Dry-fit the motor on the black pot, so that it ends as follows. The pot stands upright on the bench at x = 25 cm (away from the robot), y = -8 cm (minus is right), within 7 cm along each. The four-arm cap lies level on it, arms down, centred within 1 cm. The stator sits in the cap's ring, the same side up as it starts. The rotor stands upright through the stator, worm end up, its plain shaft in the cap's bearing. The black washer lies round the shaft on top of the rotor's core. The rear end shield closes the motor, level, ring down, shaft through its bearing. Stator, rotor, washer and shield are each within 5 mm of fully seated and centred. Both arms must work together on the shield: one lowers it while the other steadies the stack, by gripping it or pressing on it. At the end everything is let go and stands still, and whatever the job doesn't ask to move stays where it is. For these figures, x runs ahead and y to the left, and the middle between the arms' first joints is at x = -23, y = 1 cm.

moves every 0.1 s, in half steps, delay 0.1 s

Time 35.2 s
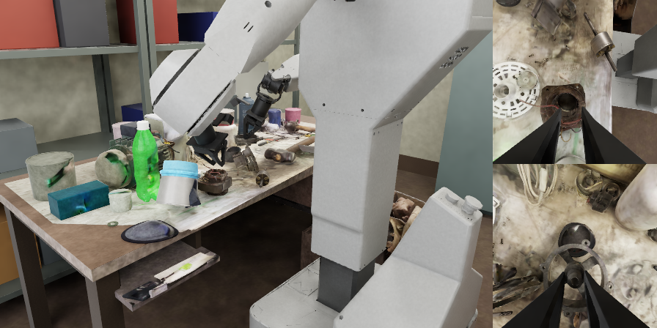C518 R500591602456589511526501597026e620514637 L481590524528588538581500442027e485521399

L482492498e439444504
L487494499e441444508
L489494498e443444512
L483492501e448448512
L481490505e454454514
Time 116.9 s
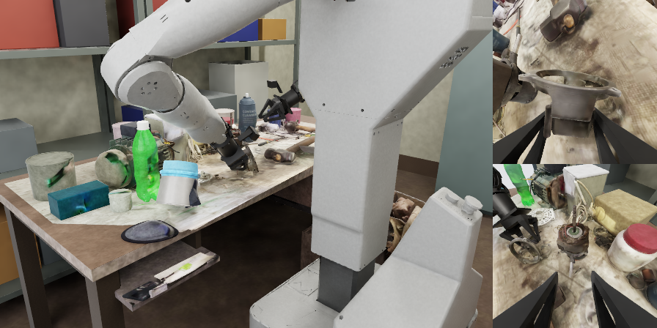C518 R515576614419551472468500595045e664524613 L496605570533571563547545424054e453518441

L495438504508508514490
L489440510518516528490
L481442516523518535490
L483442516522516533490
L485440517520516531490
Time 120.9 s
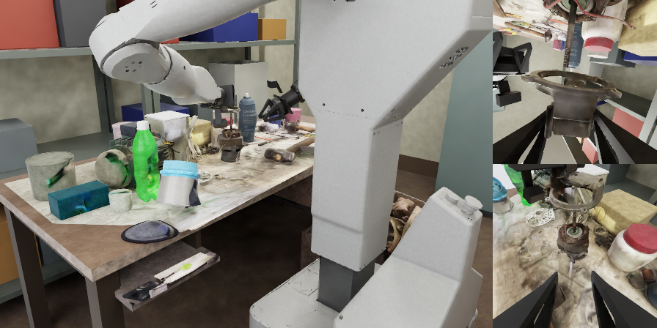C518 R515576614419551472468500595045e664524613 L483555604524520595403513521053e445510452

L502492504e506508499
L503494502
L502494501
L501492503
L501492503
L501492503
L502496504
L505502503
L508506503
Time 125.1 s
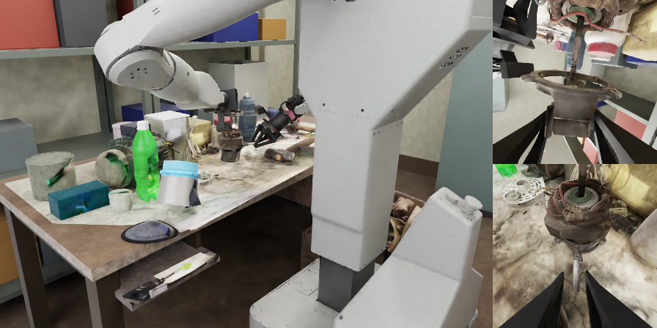C518 R507600608425562476470501595029e651537607 L486558605524519595403513522053e446513454

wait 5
R499500502500500500495
R499500502500500500495
R499500502500500500494
R499500502500500500494
R499500502500500500494
R500500500500500500494
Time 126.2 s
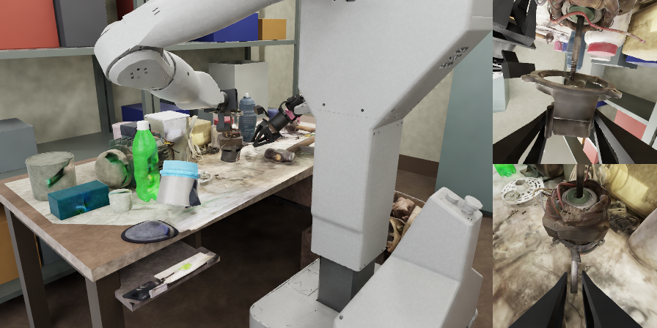C518 R507600609425562477470500596019e651537607 L486558605524519595403513522053e446513454

R501500498500500500494
R501500498500500500494
R501500498500500500495
R500500500500500500495
R500500500500500500495
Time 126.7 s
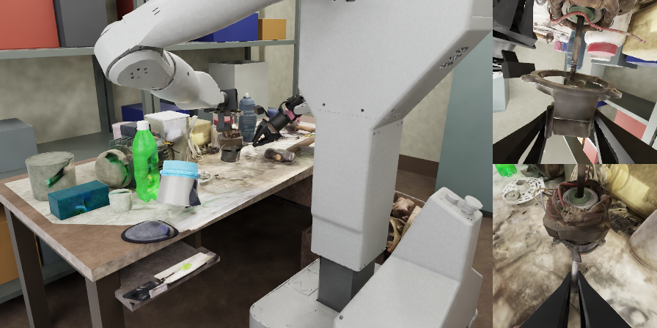C518 R507600609425562476470501595009e651537607 L486558605524519595403513522053e446513454

R502500501500500500495
R500500500500500500495 L500504500
R500500500500500500507 L500508500
L503508499
L506510499
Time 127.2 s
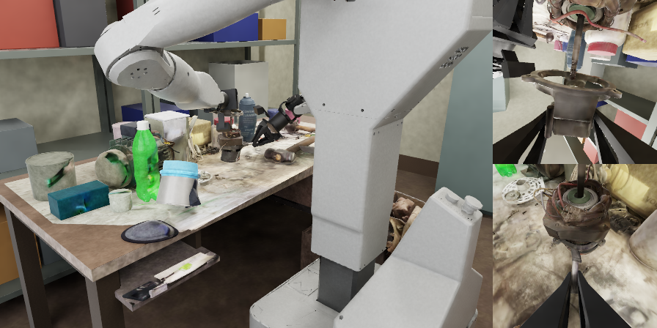C518 R507600609425562476470501595009e651537607 L486558605524519595403513522053e446513454

L506510499
L507510497
L506508499
L506508499
L504506500
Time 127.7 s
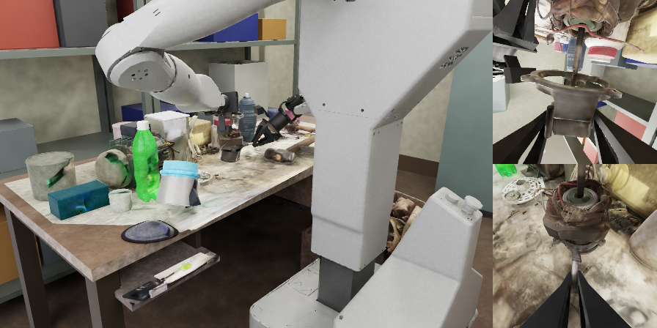C518 R507600609425562476470501595009e651537607 L487560605525519595403513522053e447514454

L502506501
L502508501
L503508499
L504508500
L504508500e508512498
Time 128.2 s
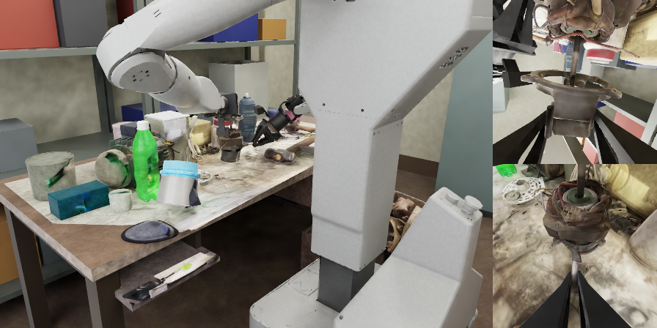C518 R507600609425562476470501595009e651537607 L486562605524519595403513522053e447514454

L504508500e508512498
L506512499
L504510498
L504508498
L504508498
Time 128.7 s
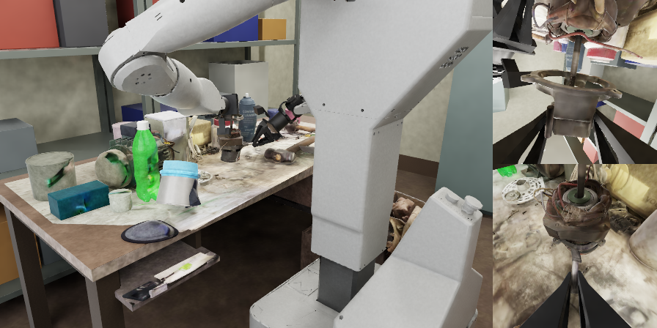C518 R507600609425562476470501595009e651537607 L487562605524518595403513522053e448516454

L504508498
L504508498
L504508498
L503506499
L501506498
L501506498
L501506498
L501506498
L501506498
L504506498
L504504498
L504504498
L504504498
L504504498
L504504498
L504504498
L501504498
L500496500
L498488503
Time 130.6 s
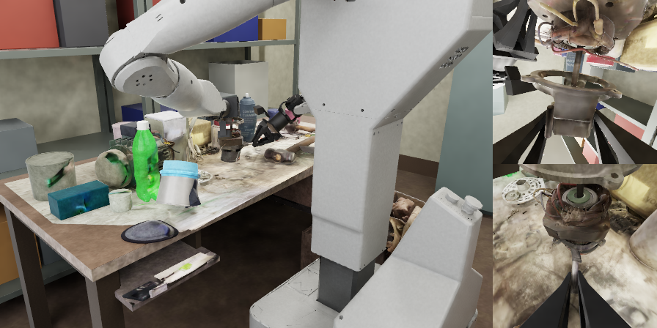C518 R507600609425562476470501595009e651537607 L487565604523521595403513521053e449516454

L498486503
L498486503
L497492505
L499500506
L499506506
L500510504
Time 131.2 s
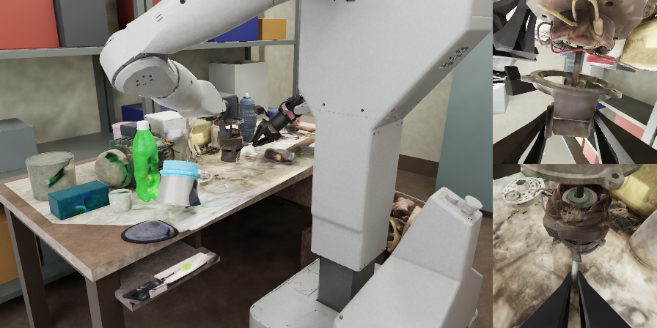C518 R507600609425562476470501595009e651537607 L487565605524520595403513522053e449517454

L500512504
L500512504
L500510504
L500510504
L498510503
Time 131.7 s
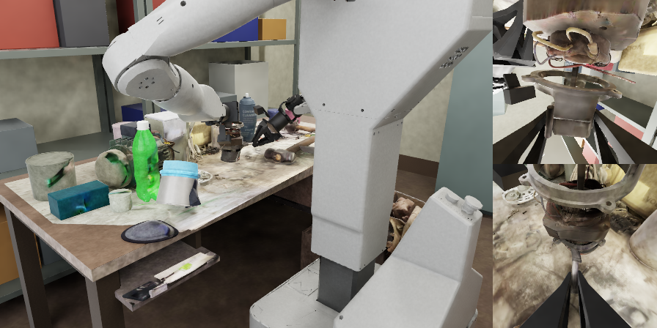C518 R507600609425562476470501595009e651537607 L487569605524520595403513521053e449518455

L499510502
L501510503
L498510503
L501510503
L499510502
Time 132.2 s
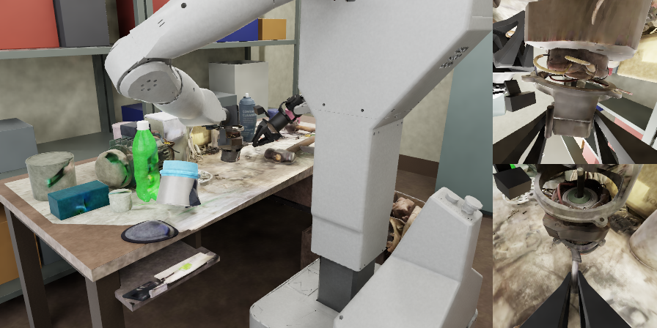C518 R507600609425562476470501595009e651537607 L487572605524520595403513522053e450519456

L499510502
L498512503
L500510504
L500510504
L501510503
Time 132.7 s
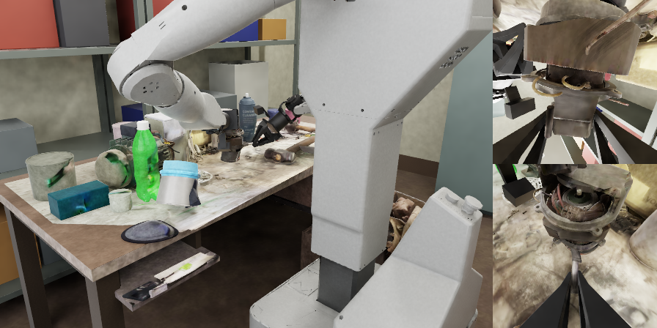C518 R507600609425562476470501595009e651537607 L487576605524520595403513522053e451520456

L499510502
L499508502
L498508503
L498504503
hold
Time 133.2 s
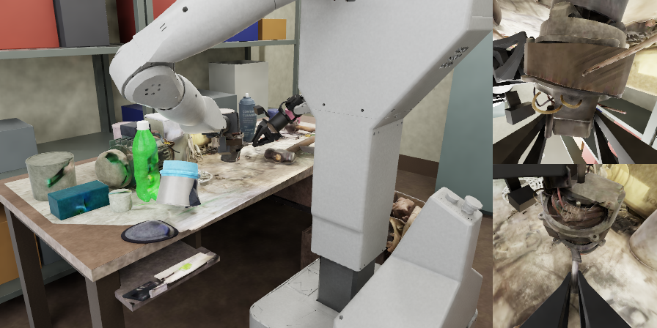C518 R507600609425562476470501595009e651537607 L487578605524520595403513522053e452522457

hold
hold
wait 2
R500500500500500500517 L501498503500500500518
R500500500500500500517 L501500503500500500518
R500500500500500500511 L499500502500500500517
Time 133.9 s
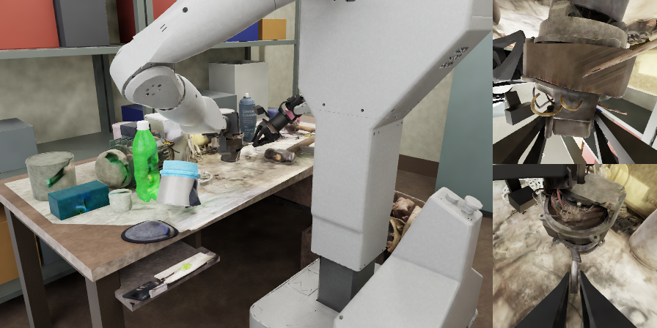C518 R507600609425562476470500595019e651537607 L487578605524519595403513522059e452522457

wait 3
L496500500
hold
hold
R514486504 L495496485
R528472508 L493494470
R528462508498498503500 L484492457
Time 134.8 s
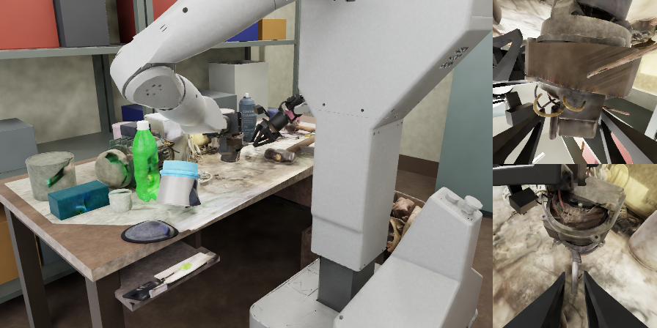C518 R507598608425561476470501595025e652536607 L487578605524519595403513522069e452521456

R526462519499500506500 L483492454
R517464515497500508500 L486490458
R515466507497498508500 L490486463
R512468503497498508500 L492484467
R510470504499498506500 L493484470
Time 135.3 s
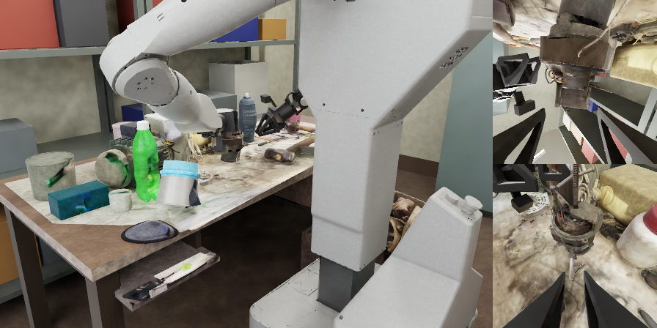C518 R511589612421556475470500595025e658531610 L484574595524519595403513522069e450517448

R511474505497498505500 L492486474
R509474505 L493486477
R509478505500498504500 L494486480
R507480504500498504500 L495488481
R506482501498500503500 L494490482
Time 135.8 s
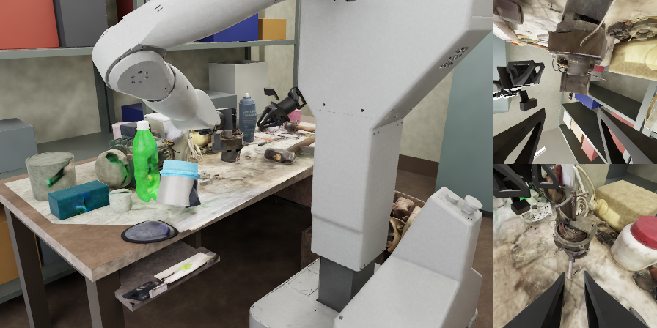C518 R512583613419552474469499595025e661528611 L483571590524519595403513522069e449514442

R506484501498500503500 L493490484
R504488500 L495494490
R504496500 L496496495
L497498501
hold
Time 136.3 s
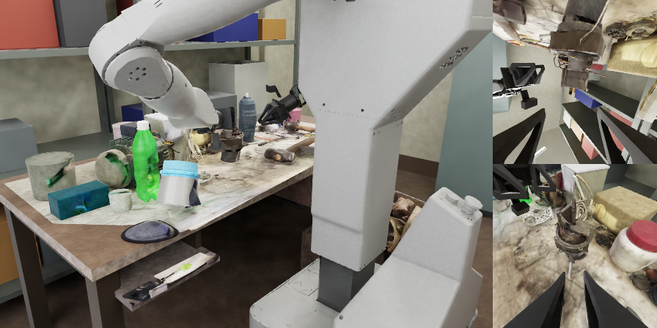C518 R513580613418550473469500595025e662526611 L482570587524520595403513522069e449512439

hold
hold
hold
hold
hold
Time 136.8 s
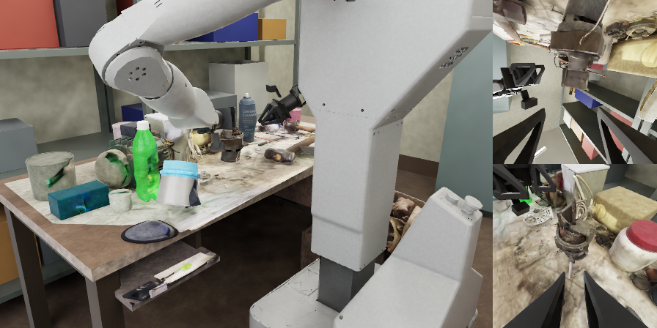C518 R513580613418550473469500595025e662526611 L483570587524520595403513522069e449512439

hold
hold
hold
hold
hold
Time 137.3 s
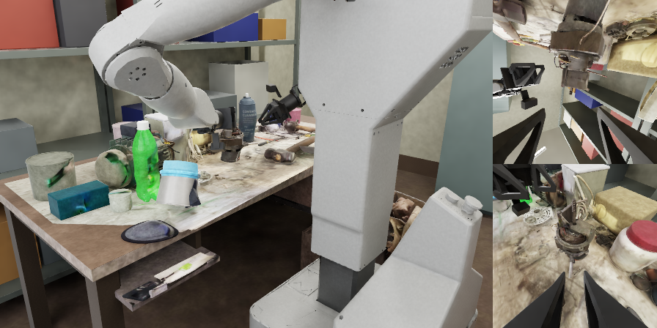C518 R513580613418550473469500595025e662526611 L483570587524520595403513522069e449512439

done
